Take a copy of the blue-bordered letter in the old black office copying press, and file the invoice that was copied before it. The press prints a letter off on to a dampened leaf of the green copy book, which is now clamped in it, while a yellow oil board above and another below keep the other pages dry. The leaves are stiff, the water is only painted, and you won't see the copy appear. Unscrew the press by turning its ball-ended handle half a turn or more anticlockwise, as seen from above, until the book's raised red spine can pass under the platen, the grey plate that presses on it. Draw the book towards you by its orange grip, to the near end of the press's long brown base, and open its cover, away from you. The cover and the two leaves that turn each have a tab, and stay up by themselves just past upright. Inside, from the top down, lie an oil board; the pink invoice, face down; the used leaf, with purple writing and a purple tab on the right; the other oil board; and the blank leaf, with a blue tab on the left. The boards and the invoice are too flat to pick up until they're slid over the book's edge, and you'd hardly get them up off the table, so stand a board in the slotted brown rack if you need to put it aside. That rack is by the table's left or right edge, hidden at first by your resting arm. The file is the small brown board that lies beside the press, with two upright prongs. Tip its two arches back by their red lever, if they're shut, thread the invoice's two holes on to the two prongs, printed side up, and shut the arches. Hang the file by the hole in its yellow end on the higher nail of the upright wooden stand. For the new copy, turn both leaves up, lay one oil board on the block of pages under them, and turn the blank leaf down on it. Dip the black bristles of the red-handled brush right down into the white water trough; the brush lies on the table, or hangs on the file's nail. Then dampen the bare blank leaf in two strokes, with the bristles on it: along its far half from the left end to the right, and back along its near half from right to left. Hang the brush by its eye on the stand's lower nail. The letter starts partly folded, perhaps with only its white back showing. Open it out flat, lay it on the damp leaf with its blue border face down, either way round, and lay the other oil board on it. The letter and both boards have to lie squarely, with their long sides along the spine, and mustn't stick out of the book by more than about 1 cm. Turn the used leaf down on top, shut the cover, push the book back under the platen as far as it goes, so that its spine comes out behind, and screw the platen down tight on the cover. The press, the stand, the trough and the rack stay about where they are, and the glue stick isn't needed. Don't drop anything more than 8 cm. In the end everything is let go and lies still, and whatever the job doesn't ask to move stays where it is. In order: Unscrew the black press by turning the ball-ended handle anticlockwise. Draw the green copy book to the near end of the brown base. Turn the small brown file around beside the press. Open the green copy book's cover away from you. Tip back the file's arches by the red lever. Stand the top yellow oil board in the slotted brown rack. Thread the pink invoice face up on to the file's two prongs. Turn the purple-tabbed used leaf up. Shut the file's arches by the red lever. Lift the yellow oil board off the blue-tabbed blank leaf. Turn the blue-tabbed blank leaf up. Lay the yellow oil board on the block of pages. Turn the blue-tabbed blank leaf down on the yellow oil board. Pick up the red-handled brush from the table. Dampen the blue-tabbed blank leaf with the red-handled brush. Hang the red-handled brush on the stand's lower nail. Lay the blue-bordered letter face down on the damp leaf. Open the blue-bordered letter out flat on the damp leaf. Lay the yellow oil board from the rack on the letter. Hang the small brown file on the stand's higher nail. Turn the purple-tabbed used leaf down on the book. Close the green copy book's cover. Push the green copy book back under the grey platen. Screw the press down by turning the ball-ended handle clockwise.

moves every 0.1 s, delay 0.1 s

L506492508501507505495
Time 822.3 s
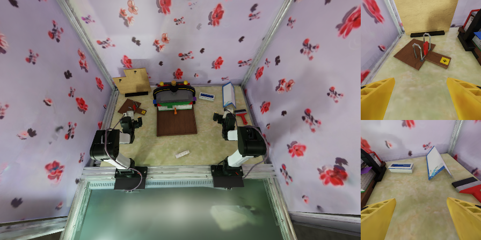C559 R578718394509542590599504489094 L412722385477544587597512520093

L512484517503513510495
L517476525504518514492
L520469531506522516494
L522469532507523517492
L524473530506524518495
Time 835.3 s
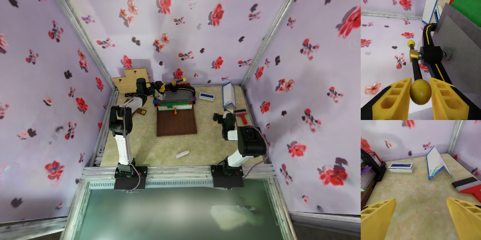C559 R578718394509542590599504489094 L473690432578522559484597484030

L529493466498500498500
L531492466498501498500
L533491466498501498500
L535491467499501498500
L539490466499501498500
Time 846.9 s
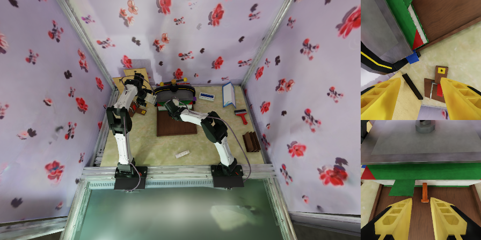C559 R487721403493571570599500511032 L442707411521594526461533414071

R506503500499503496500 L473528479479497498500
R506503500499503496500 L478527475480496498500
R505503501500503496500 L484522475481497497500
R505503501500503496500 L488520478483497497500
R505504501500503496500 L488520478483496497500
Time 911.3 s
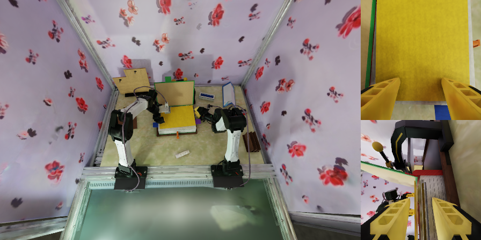C559 R528718402419512557514599499039 L473719383552585506510502400074

L514522503495497504500
L516522504496497504500
L515523502495497504500
L513524502495497504500
L512524503495497503500
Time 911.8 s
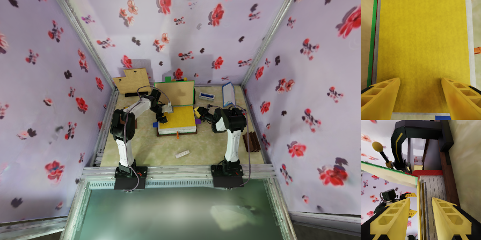C559 R528718402419512557514599499039 L478719384551586507510502401074

L513524502495497503500
L513524501495497504500
L513524502495497504500
L509524501495497504500
L504524501495497504500
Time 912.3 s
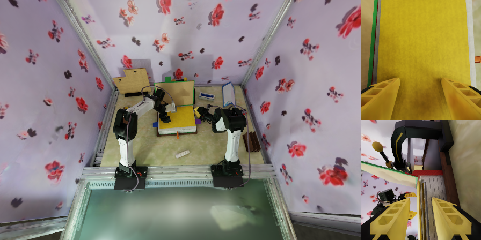C559 R528718402419512557514599499039 L484719385551586507510502401074

L500524501495497504500
L499518498496499502500
L500511495497501501500
L500512495497501501500
L500512495497501501500
L500512495497501501500
L500512495497501501500
L500512495497501501500
L500512495497501501500
L500512495497501501500
L500512495497501501500
L500512495497500501500
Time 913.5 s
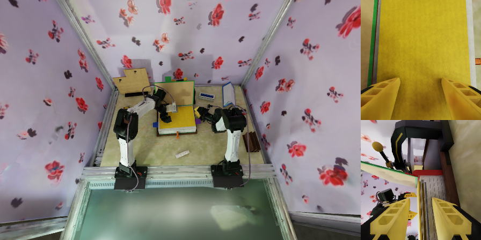C559 R528718402419512557514599499039 L485719385551585507510502401074

L500511496497500501500
L499511496497500501500
L499511496497500501500
L499511496497500501500
L492492496498499501500
L484473496499498500500
L472477491497498501500
L462481485495499501500
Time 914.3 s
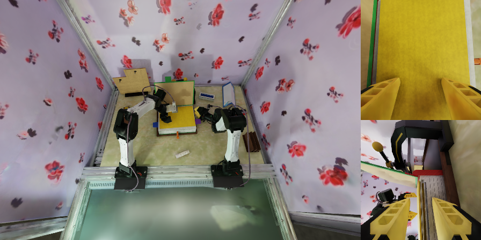C559 R528718402419512557514599499039 L485719384552585506509501400074

L454481487497498500500
L453485486497499500500
L469486488
L474486490
L476486489
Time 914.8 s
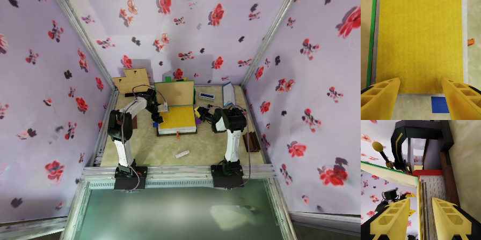C559 R528718402419512557514599499039 L470717382550587504511499401074

L475486489
L479485491
L486489495500499498500
L492493496
L493495498501499498500
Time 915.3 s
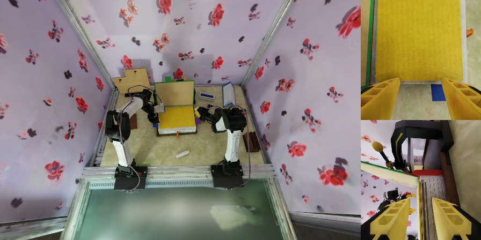C559 R528718402419512557514599499039 L464718381550587503509499400074

L492496501502498498500
L493496503503498497500
L494493505503498497500
L495491505503498497500
L499490504502499498500
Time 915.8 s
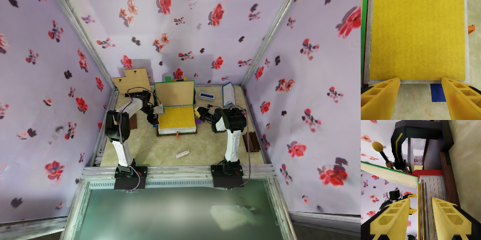C559 R528718402419512557514599499039 L463720381550586503509499400074

L502490504
L503490504501500499500
L502490504
L500490505
L500490504
L500490504
L500491504
L500491504
L500491504
L500490504
L500490504
L500492503
L500493502
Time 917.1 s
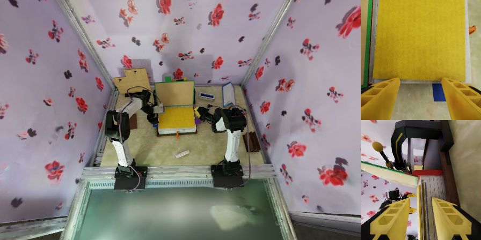C559 R528718402419512557514599499039 L463719382551586504509500400074

L500493501
L500493501
L500494501
L499494501
L499494501
L500494501
L500494501
L499494501
L499494501
L500494501
L500494501
L499494501
L499494501
L500494501
L500494501
L499494501
L499494501
L500494501
L500494501
L499494501
L499494501
L500505500498498499500
L500517499496496500500
L501521499496496500500
L501525498496497500500
L502518502498497501500
L503516506500497503500
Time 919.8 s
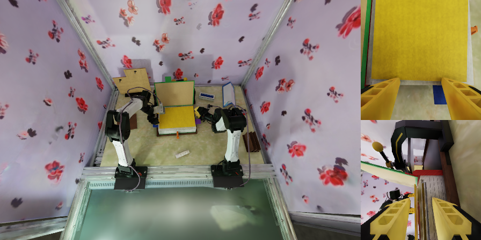C559 R528718402419512557514599499039 L464720382552585505510499400074

L505515508500497503500
L507514509501497504500
L510514509501498504500
L513514510501498504500
L515514509500498504500
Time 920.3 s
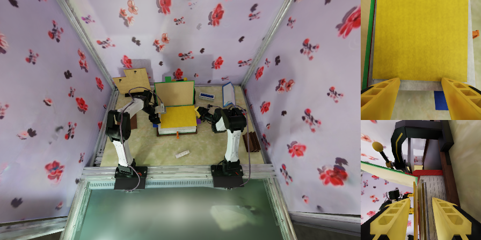C559 R528718402419512557514599499039 L467720383552585506510501401074

L515514508500497504500
L514515508499497504500
L512515507499496504500
L509515507499496504500
L504515506499496504500
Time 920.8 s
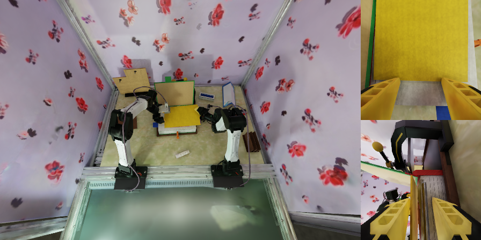C559 R528718402419512557514599499039 L473720384553585507510502400074

L501515505499497504500
L499512500498499503500
L499509495497501502500
L499509495497501502500
L499509495497500502500
L500509496497500502500
L500509496497500502500
L500509496497500502500
L500509496498500502500
L500509496498500502500
L500509496497500502500
L499509495497500502500
R500494500500500500487 L494499495497500502500
R500489500500500500487 L488489495497499503500
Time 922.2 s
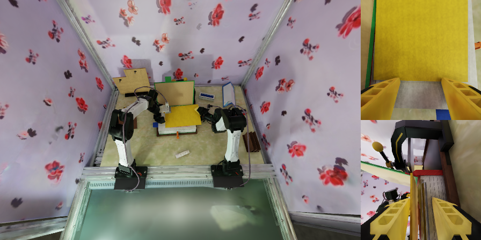C559 R528718402419512557514599499037 L474720384553585507510502401074

R500487500500500500480 L484479496497499502500
R500490499499500500486 L480470495497499502500
R500496498497500500480 L477463497
R500499498496500499486 L474458496
R501501498496500499500 L480465494
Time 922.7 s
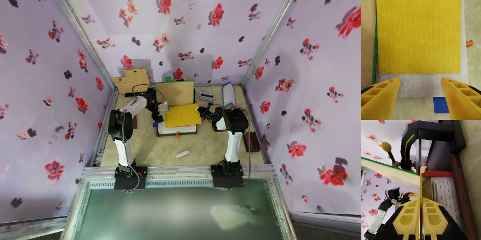C559 R528712403419510558513599502003 L471715384552586504509499400074

R501504498497500499500 L487472493
R501499498 L496481493
R501492498 L502485495501500500500
R501483501500500499498 L502485497
R501479504502500499498 L499485499
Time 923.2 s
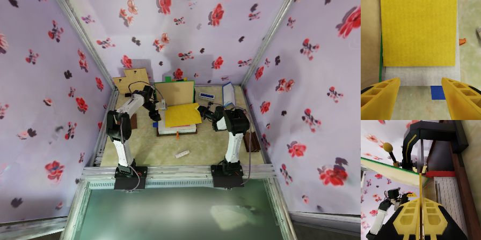C559 R528710403419510557513599501003 L468711383551586503509498400074

R501483505 L499485499
R501489506501500498498 L499485499
R501495504 L499485499
R501499503 L499485499
R502505500498500499498 L499485499
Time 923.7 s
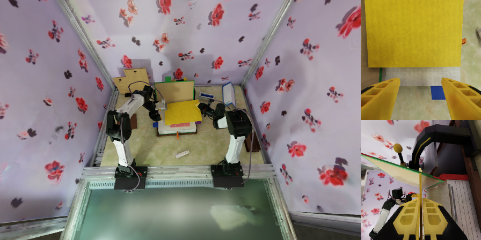C559 R528703404419509558514599504003 L468711383551586503509499400074

R502507499 L499488499
R502509498497500499498 L499493499
R502512497496500499498 L499499498
R502514496496500499498
R503517495495500499498
